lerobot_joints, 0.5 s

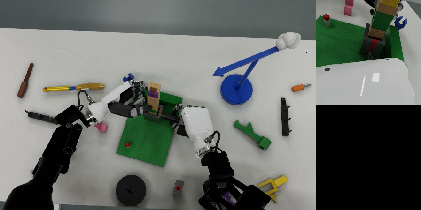R joints 30 -5 31 84 -118 -11 -38, 445 -18 22, 23 79 -57, 96 -11 24, 17, tips -42 133 182, -43 172 195, -48 131 147, -67 136 137, -87 143 129. L joints -42 2 -54 -22 72 -33 -44, 458 41 138, -19 -92 34, 98 -22 -4, 26, tips 17 111 196, 17 172 199, 28 130 154, 49 134 148, 71 139 144. Camera 195 9 956, 30 2 -96, 6 -100 0
{"right_j1.pos": 30.1, "right_j2.pos": -4.8, "right_j3.pos": 31.0, "right_j4.pos": 83.8, "right_j5.pos": -117.6, "right_j6.pos": -10.8, "right_j7.pos": -37.9, "right_grip.pos": 18, "right_thumb_x.pos": -41.7, "right_thumb_y.pos": 132.6, "right_thumb_z.pos": 182.4, "right_index_x.pos": -42.7, "right_index_y.pos": 172.3, "right_index_z.pos": 195.1, "right_middle_x.pos": -47.6, "right_middle_y.pos": 131.2, "right_middle_z.pos": 147.2, "right_ring_x.pos": -67.4, "right_ring_y.pos": 135.6, "right_ring_z.pos": 137.1, "right_little_x.pos": -87.3, "right_little_y.pos": 143.1, "right_little_z.pos": 129.5, "left_j1.pos": -41.6, "left_j2.pos": 1.8, "left_j3.pos": -54.4, "left_j4.pos": -22.3, "left_j5.pos": 72.0, "left_j6.pos": -32.7, "left_j7.pos": -44.4, "left_grip.pos": 26, "left_thumb_x.pos": 17.5, "left_thumb_y.pos": 110.6, "left_thumb_z.pos": 195.8, "left_index_x.pos": 16.5, "left_index_y.pos": 171.6, "left_index_z.pos": 199.4, "left_middle_x.pos": 27.6, "left_middle_y.pos": 129.6, "left_middle_z.pos": 153.9, "left_ring_x.pos": 49.1, "left_ring_y.pos": 133.6, "left_ring_z.pos": 148.4, "left_little_x.pos": 70.7, "left_little_y.pos": 138.8, "left_little_z.pos": 144.4}

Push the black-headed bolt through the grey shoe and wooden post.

{"right_j1.pos": 29.4, "right_j2.pos": -1.4, "right_j3.pos": 33.3, "right_j4.pos": 81.7, "right_j5.pos": -120.1, "right_j6.pos": -8.9, "right_j7.pos": -36.9, "right_grip.pos": 0, "right_thumb_x.pos": -41.7, "right_thumb_y.pos": 132.3, "right_thumb_z.pos": 182.5, "right_index_x.pos": -42.7, "right_index_y.pos": 172.4, "right_index_z.pos": 195.1, "right_middle_x.pos": -47.6, "right_middle_y.pos": 131.2, "right_middle_z.pos": 147.2, "right_ring_x.pos": -67.4, "right_ring_y.pos": 135.6, "right_ring_z.pos": 137.1, "right_little_x.pos": -87.3, "right_little_y.pos": 143.1, "right_little_z.pos": 129.5, "left_j1.pos": -41.9, "left_j2.pos": 1.6, "left_j3.pos": -54.8, "left_j4.pos": -21.9, "left_j5.pos": 72.5, "left_j6.pos": -33.0, "left_j7.pos": -44.4, "left_grip.pos": 0, "left_thumb_x.pos": 17.3, "left_thumb_y.pos": 110.5, "left_thumb_z.pos": 195.8, "left_index_x.pos": 16.5, "left_index_y.pos": 171.1, "left_index_z.pos": 199.4, "left_middle_x.pos": 27.6, "left_middle_y.pos": 129.6, "left_middle_z.pos": 153.9, "left_ring_x.pos": 49.1, "left_ring_y.pos": 133.6, "left_ring_z.pos": 148.4, "left_little_x.pos": 70.7, "left_little_y.pos": 138.8, "left_little_z.pos": 144.4}
